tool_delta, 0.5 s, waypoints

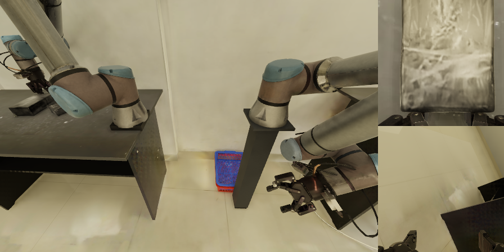R 293 556 285, -77 64 4, -55 -69 47, 87. L -861 369 836, 1 100 -1, -100 1 1, 54. Camera 1115, -2 59 81, 100 3 0

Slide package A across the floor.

R500500500500500500501 L540502499499500499501
